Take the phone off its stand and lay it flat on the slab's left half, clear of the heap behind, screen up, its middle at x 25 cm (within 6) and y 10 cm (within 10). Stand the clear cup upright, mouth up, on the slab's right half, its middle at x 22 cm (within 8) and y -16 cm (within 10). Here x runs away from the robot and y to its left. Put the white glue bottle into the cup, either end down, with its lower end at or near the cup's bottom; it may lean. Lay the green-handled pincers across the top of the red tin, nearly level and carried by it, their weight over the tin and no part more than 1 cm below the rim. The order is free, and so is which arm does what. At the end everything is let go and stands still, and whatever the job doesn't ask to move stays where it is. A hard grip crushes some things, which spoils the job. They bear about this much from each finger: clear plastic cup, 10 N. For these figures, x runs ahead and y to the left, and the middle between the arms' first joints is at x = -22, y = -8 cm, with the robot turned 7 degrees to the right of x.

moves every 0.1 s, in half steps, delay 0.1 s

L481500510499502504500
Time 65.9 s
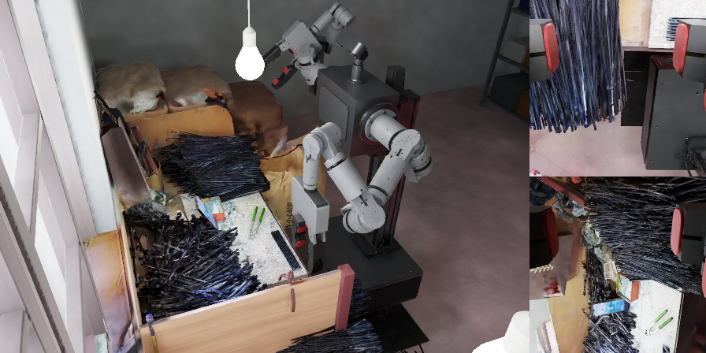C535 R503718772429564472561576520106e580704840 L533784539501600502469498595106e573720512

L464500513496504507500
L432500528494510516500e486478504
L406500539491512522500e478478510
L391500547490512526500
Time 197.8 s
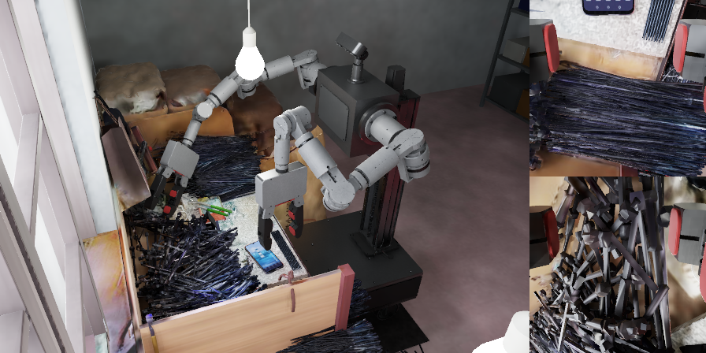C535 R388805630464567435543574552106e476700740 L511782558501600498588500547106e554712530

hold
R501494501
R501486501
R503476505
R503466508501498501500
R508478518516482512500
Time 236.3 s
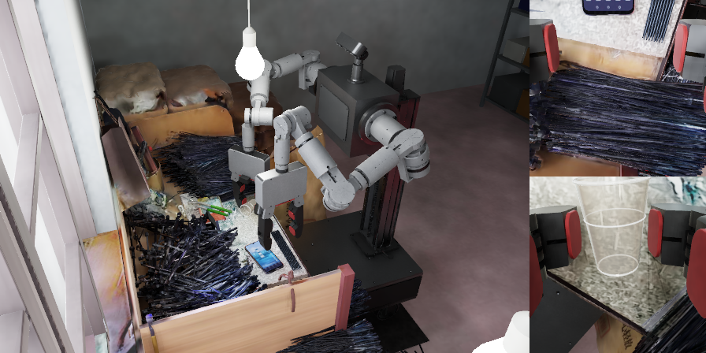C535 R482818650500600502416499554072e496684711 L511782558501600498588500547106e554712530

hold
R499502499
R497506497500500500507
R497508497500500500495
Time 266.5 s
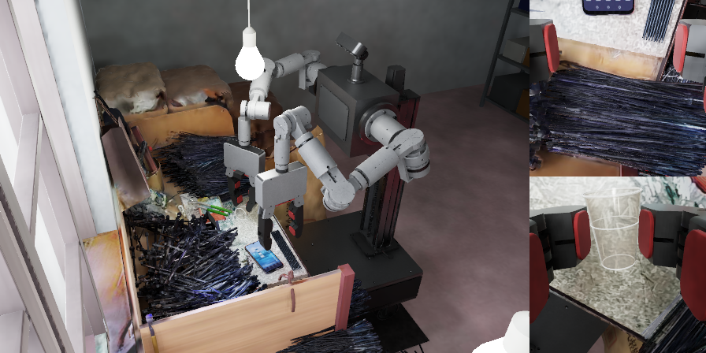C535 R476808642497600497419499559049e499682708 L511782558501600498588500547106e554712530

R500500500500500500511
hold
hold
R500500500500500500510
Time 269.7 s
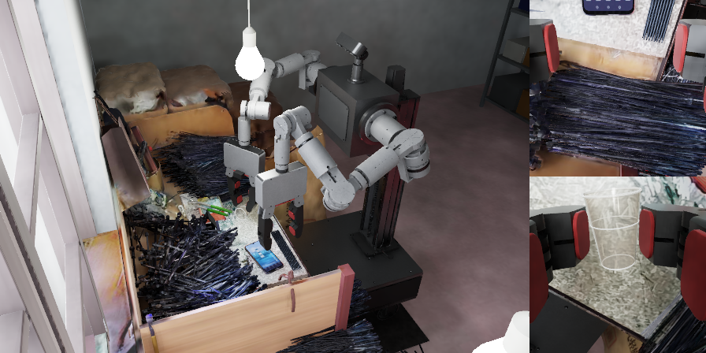C535 R476808642497600497419499559049e499682708 L511782558501600498588500547106e554712530

R500500500500500500510
hold
hold
R500500500500500500506
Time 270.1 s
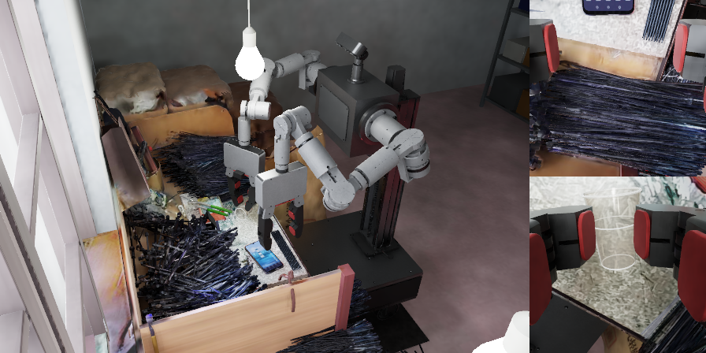C535 R476808642497600497419499559051e499682708 L511782558501600498588500547106e554712530

hold
hold
R500500500500500500505
R500500500500500500540
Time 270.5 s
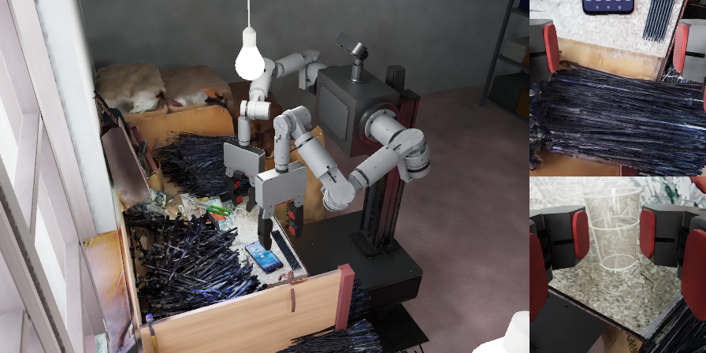C535 R476808642497600497419499559056e499682708 L511782558501600498588500547106e554712530

R500500500500500500534
R500500500500500500510
hold
hold
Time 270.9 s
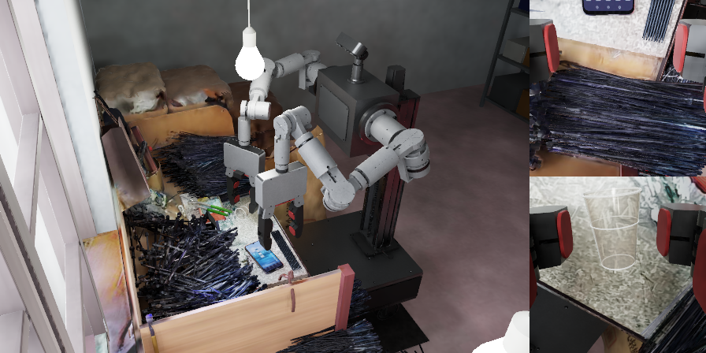C535 R476808642497600497419499559088e499682708 L511782558501600498588500547106e554712530

hold
hold
R500500500500500500505
hold
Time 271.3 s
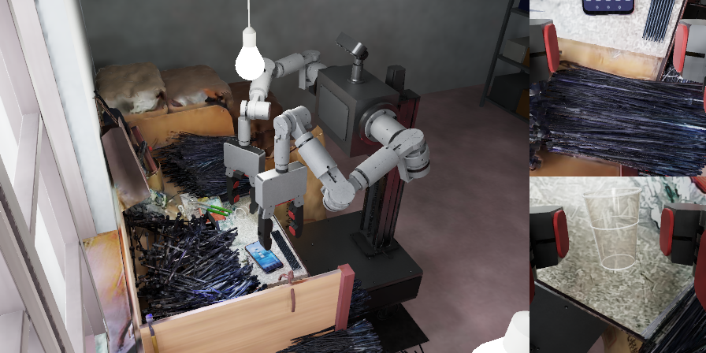C535 R476808642497600497419499559092e499682708 L511782558501600498588500547106e554712530

hold
hold
hold
hold
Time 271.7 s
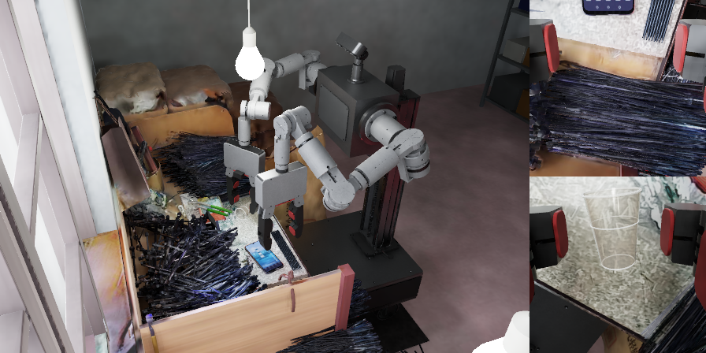C535 R476808642497600497419499559089e499682708 L511782558501600498588500547106e554712530

hold
hold
hold
hold
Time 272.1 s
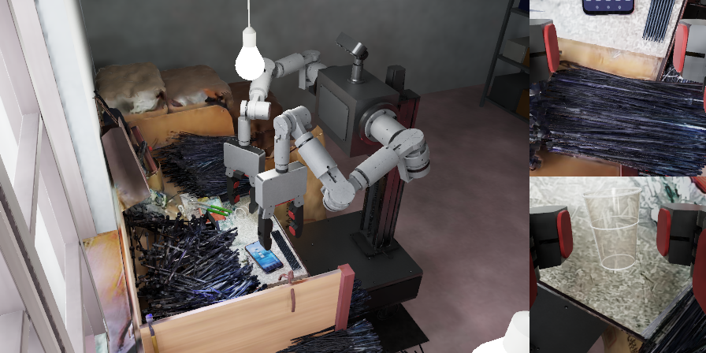C535 R476808642497600497419499559089e499682708 L511782558501600498588500547106e554712530

hold
hold
hold
hold
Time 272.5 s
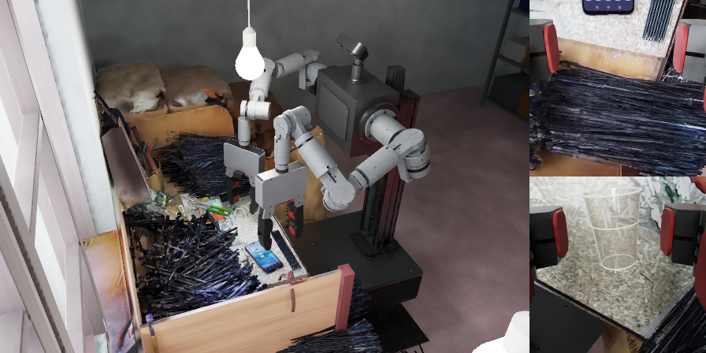C535 R476808642497600497419499559093e499682708 L511782558501600498588500547106e554712530

hold
hold
hold
hold
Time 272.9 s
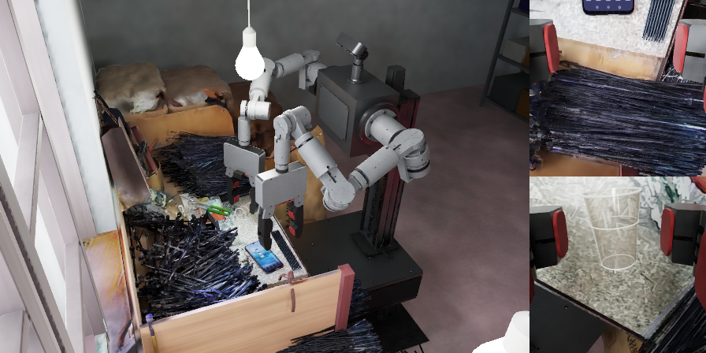C535 R476808642497600497419499559089e499682708 L511782558501600498588500547106e554712530

hold
hold
hold
hold
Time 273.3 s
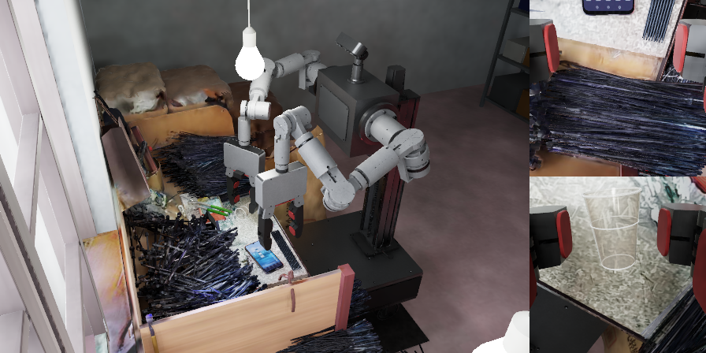C535 R476808642497600497419499559088e499682708 L511782558501600498588500547106e554712530

hold
hold
hold
hold
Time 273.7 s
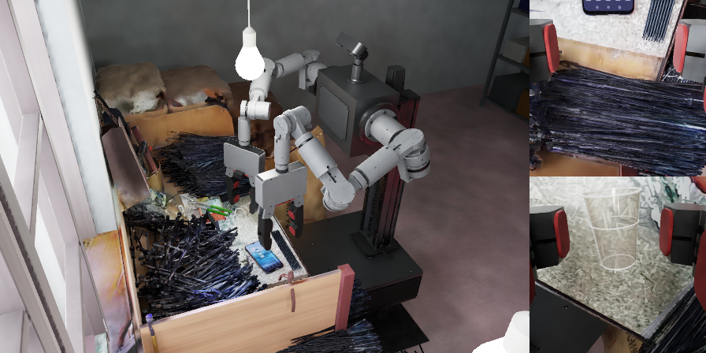C535 R476808642497600497419499559092e499682708 L511782558501600498588500547106e554712530

hold
hold
hold
hold
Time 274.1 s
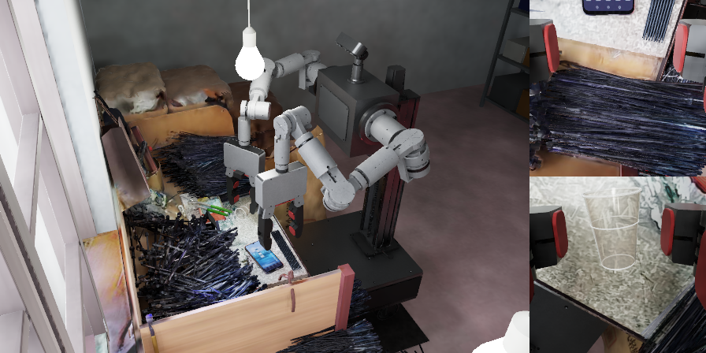C535 R476808642497600497419499559090e499682708 L511782558501600498588500547106e554712530

hold
hold
hold
hold
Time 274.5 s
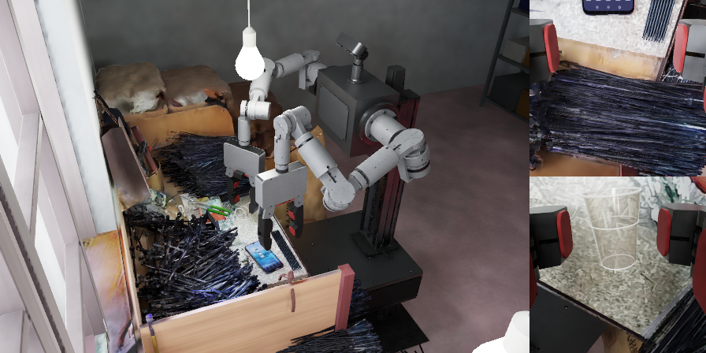C535 R476808642497600497419499559089e499682708 L511782558501600498588500547106e554712530

hold
R499508499500496500500
R497518500500494500500
R496524502500492500500
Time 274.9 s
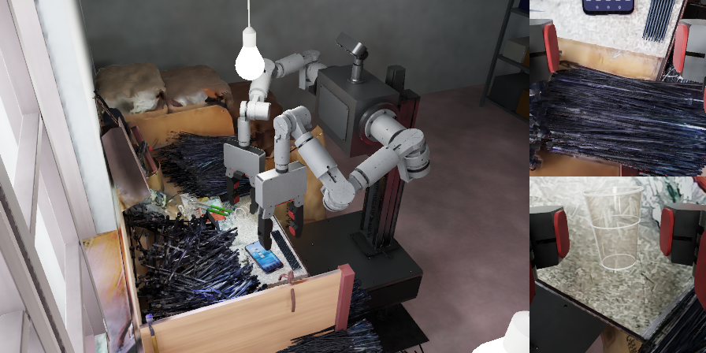C535 R476809642498600497418500557092e499683708 L511782558501600498588500547106e554712530

R497528500500490500500
R497526500500494500496
R499524501
R500522500500500500493
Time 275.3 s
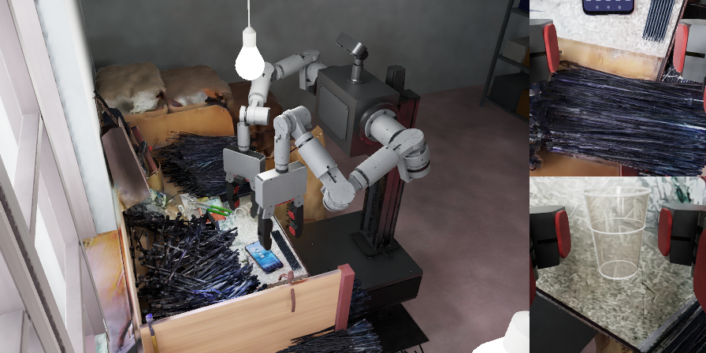C535 R476815642498600497415500553085e498686708 L511782558501600498588500547106e554712530

R500518500
R500512500500500500505
R500506500500500500493
R500502500500500500505
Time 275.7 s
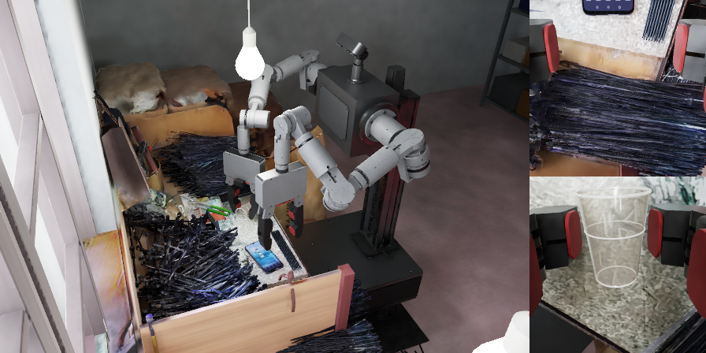C535 R476818642498600497415500553072e498688708 L511782558501600498588500547106e554712530

hold
hold
hold
hold
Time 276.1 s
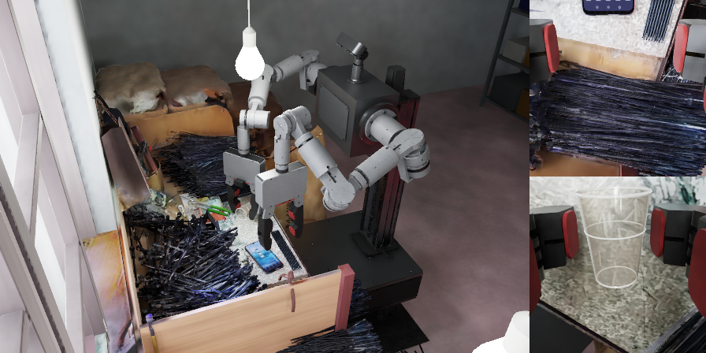C535 R476818642498600497415500553076e498688708 L511782558501600498588500547106e554712530

hold
hold
R500500500500500500506
hold
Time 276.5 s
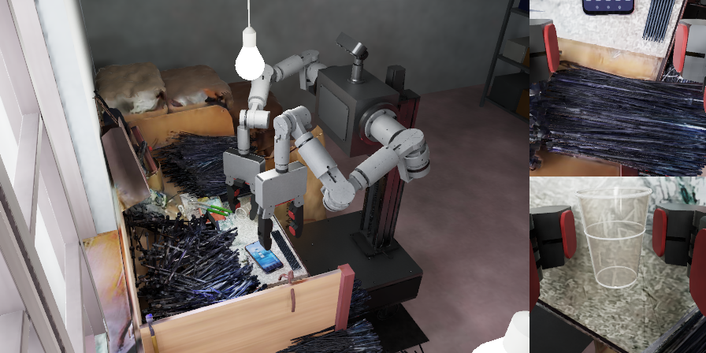C535 R476818642498600497415500553077e498688708 L511782558501600498588500547106e554712530

hold
R500500500500500500509
hold
hold
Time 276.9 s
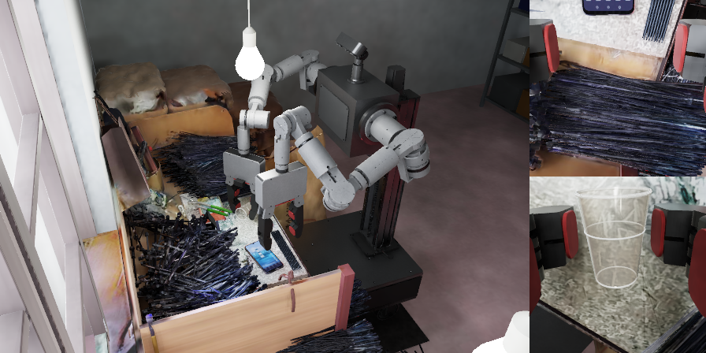C535 R476818642498600497415500553071e498688708 L511782558501600498588500547106e554712530

R500500500500500500508
hold
hold
R501500499500500500508
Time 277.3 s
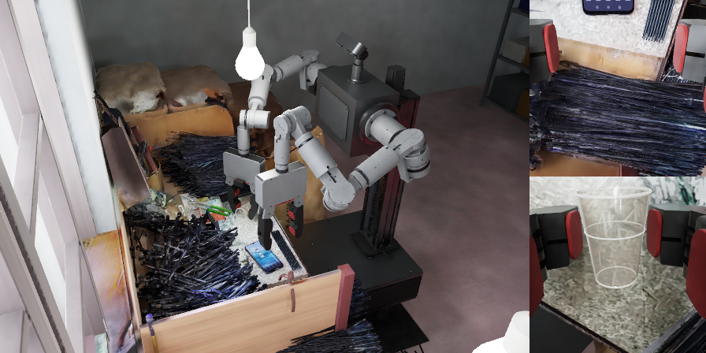C535 R476818642498600497415500553073e498688708 L511782558501600498588500547106e554712530

hold
hold
R499500501500500500507
hold
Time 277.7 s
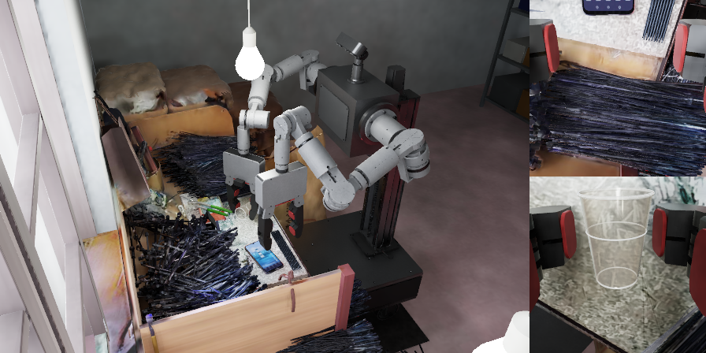C535 R476818642498600497415500553078e498688708 L511782558501600498588500547106e554712530

hold
R501500499500500500505
R500500500
hold
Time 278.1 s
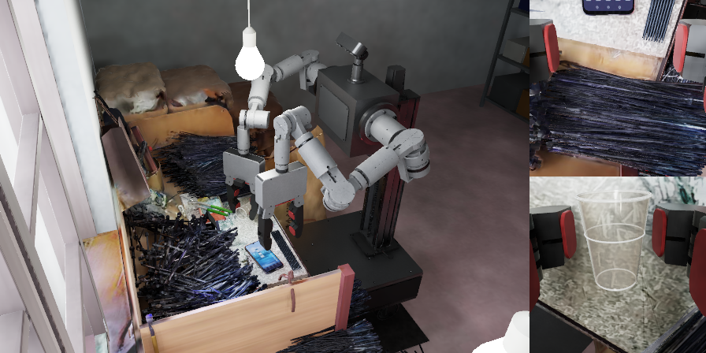C535 R476818642498600497415500553073e498688708 L511782558501600498588500547106e554712530

R500500500500500500505
hold
hold
hold
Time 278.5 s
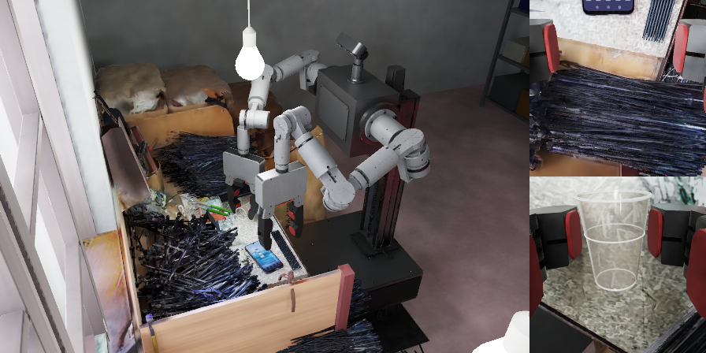C535 R476818642498600497415500553072e498688708 L511782558501600498588500547106e554712530

hold
hold
hold
hold
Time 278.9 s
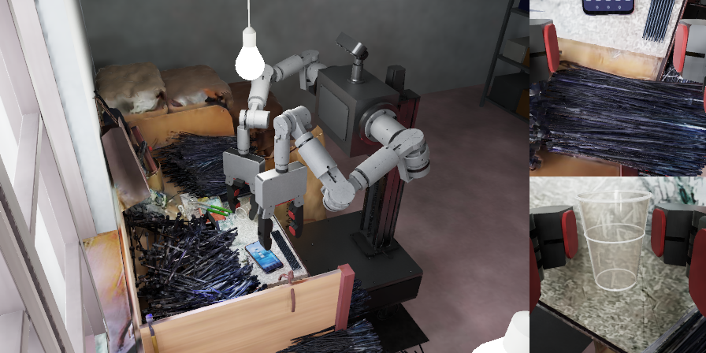C535 R476818642498600497415500553077e498688708 L511782558501600498588500547106e554712530

hold
hold
R500500500500500500505
hold
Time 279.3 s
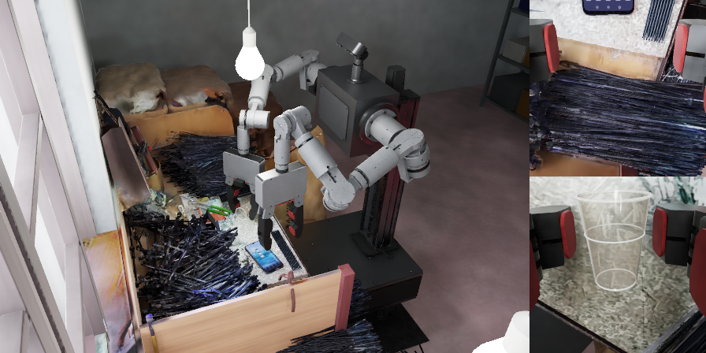C535 R476818642498600497415500553075e498688708 L511782558501600498588500547106e554712530

hold
R500500500500500500505
hold
hold
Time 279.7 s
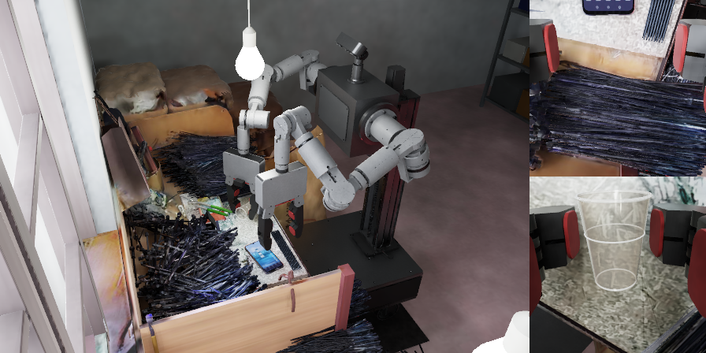C535 R476818642498600497415500553072e498688708 L511782558501600498588500547106e554712530

R499500499500500500505
hold
hold
R500500500500500500508
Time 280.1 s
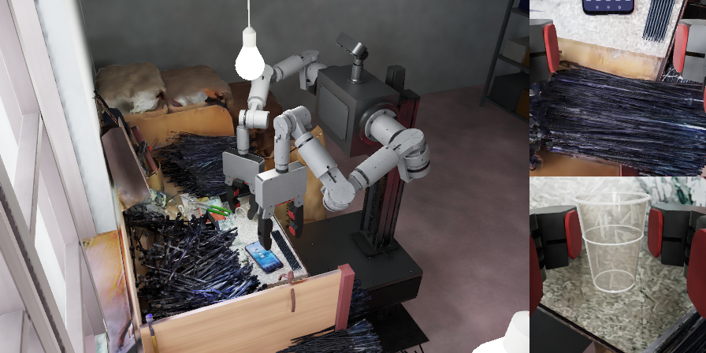C535 R475818642498600497416500554074e498688708 L511782558501600498588500547106e554712530

hold
hold
R500500500500500500507
hold
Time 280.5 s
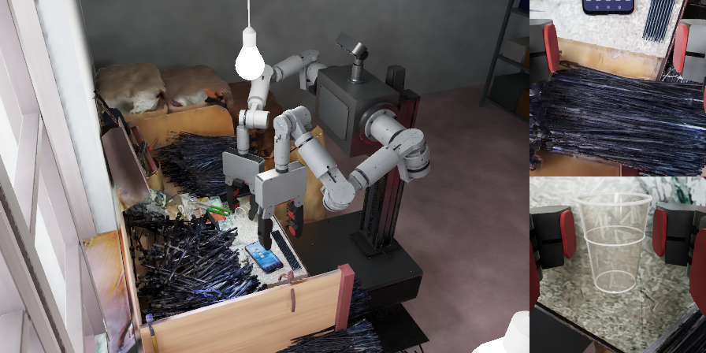C535 R475818642498600497416500554078e498688708 L511782558501600498588500547106e554712530

hold
R500500500500500500508
hold
hold
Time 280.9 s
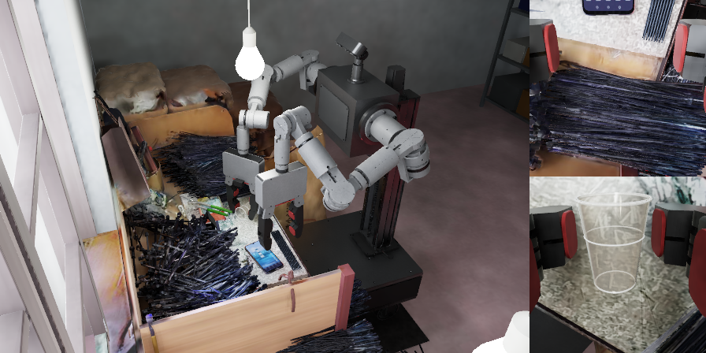C535 R475818642498600497416500554072e498688708 L511782558501600498588500547106e554712530

R500500500500500500506
hold
hold
R500500500500500500489
